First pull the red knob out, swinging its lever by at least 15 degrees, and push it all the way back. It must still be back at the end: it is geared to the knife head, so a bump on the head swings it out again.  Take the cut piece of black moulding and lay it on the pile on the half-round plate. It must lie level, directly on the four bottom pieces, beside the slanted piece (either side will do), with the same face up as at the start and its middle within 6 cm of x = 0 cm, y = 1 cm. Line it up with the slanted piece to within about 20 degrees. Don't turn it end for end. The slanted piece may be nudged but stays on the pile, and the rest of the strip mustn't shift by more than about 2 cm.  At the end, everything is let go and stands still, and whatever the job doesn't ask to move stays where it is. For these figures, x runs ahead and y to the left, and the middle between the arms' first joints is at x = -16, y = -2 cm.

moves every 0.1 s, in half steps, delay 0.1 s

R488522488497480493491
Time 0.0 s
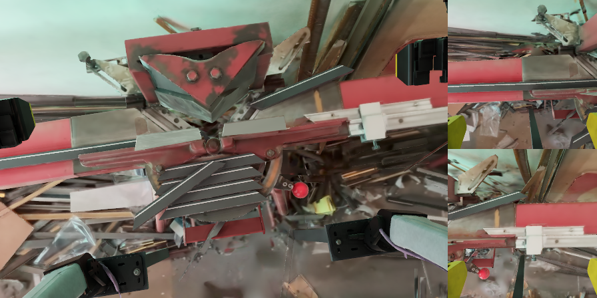C576 R584629319494590544599501513095 L411629292493587548599501512094

R477542478496460487491
R461568464493432479483
R450574460496414475488
R444578459498402473482
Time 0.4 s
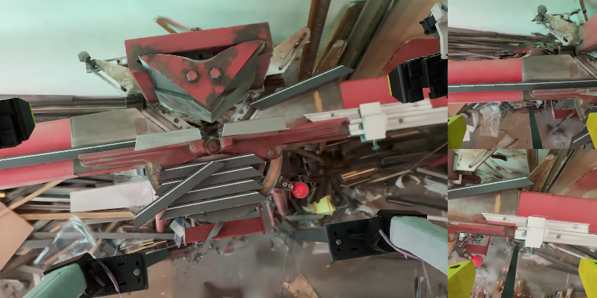C576 R581638314492593536595496531078 L411629292493587548599501512094

R443578461498396473488
R443580461498394473481
R445580461498394473487
R448582459498396473481
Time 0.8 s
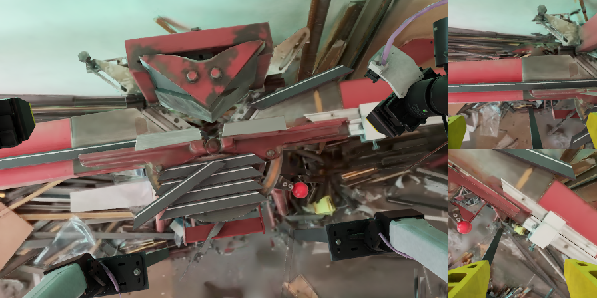C576 R572653306488596525568489573055 L411629292493587548599501512094

R452582460498396471487
R455580463498398471482
R457578465498400471488
R463574468496400471482
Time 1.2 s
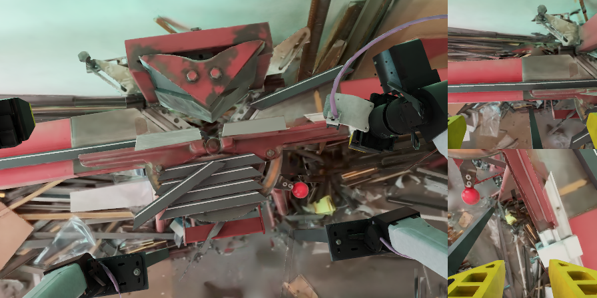C576 R564667299491598515520487597031 L411629292493587548599501512094

R468572471494400471487
R474570474493400470484
R478566474493400470490
R478570474496410473490
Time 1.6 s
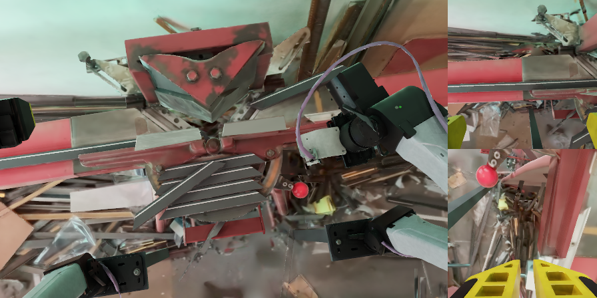C576 R558678293499600508470492595007 L411629292493587548599501512094

R478574472499422478500
R480596475505426483500
R479616478508426485500
R485626492512422488500
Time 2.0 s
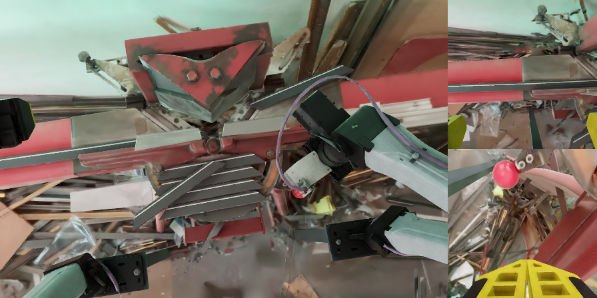C576 R553691288506600508434498575000 L411629292493587548599501512094

R487624506518418491500
R487616518517440497500
R484610522514460500500
R480598523512478504500
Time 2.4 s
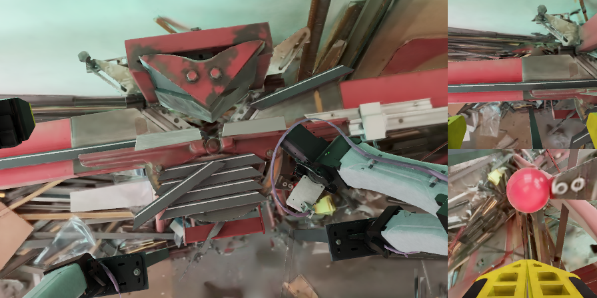C576 R554712285509599512413502549000 L411629292493587548599501512094

R481588519511486506500
R479558503509494506500
R480534483507500505500
R479514454506508503500
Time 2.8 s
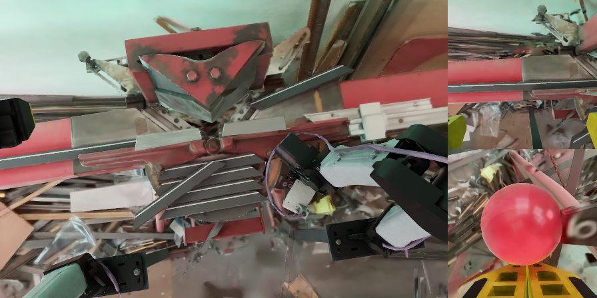C576 R552725286507598516410500544000 L411629292493587548599501512094

R485508431502518500500
R482506410496526499500
R479504402494532501500
R481504412494534499500
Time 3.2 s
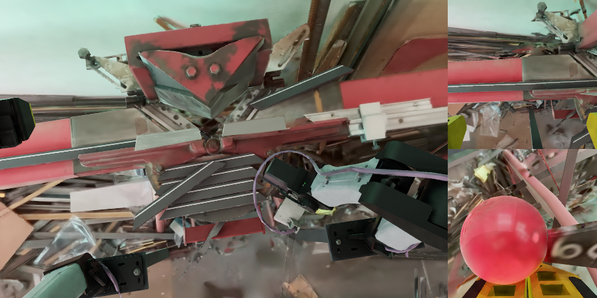C576 R547726278507598521411496545000 L411629292493587548599501512094

R486502421492534497500
R500502447493530495500
R509502469493522493500
R519504483493516493500
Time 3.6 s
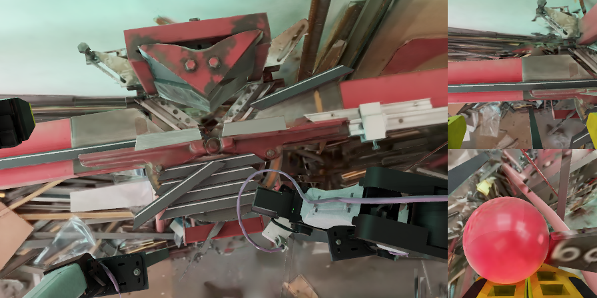C576 R542726268505598520417494555000 L411629292493587548599501512094

R520504487493508491500
R518504489495504491500
R518504489493504491500
R516502490495502491500
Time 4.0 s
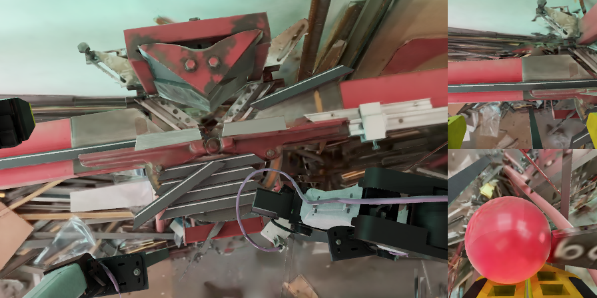C576 R543727267507598519419495559000 L411629292493587548599501512094

R509500491497500495500
R505500497
hold
hold
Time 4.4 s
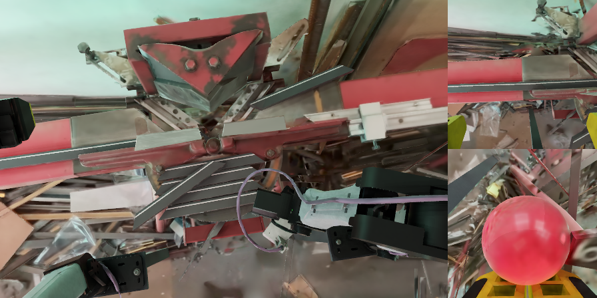C576 R545727266510598517420498560000 L411629292493587548599501512094

hold
R492478499
R486456500
R474438486500504500500
R466432472502510502500
R468454446500518498500
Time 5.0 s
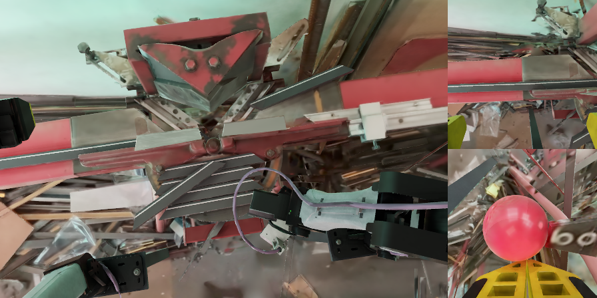C576 R541721265509598517419497559000 L411629292493587548599501512094

R476474433499526496500
R474502435499530494500
R470524445501532496500
R477548466503528496500
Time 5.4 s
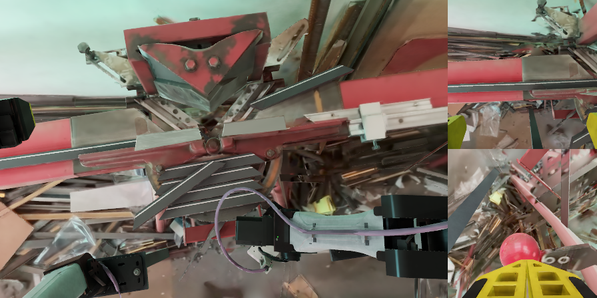C576 R535717255510598516423498563000 L411629292493587548599501512094

R479558480502524500500
R491546505501512506500
R499528520500502510500
R516512541500492512500
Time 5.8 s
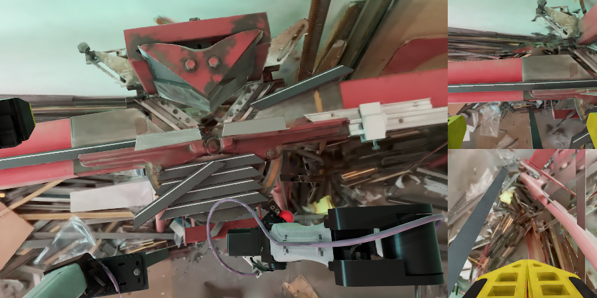C576 R535725251517597515428502570000 L411629292493587548599501512094

R533506558501484508500
R539498573503478509500
R544496582505472505500
R538496581507470505500
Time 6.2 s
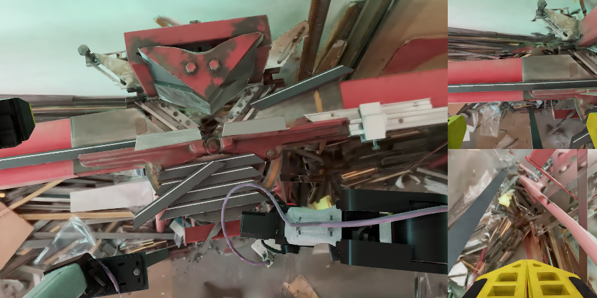C576 R541727258513598512426502568000 L411629292493587548599501512094

R532496578510468504500
R522496568510470504500
R517496559510472504500
R512496554510476504500
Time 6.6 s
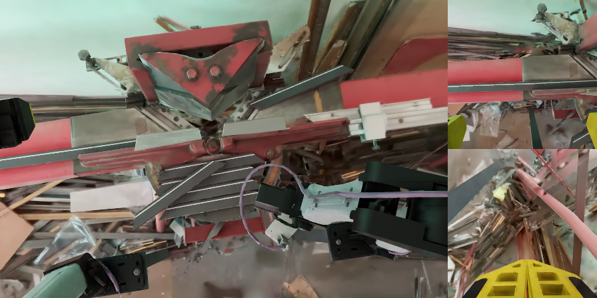C576 R547727267511599512420502561000 L411629292493587548599501512094

R510496552510478504500
R505496543510484502500
R504496537512488500500
R496472528516496499500
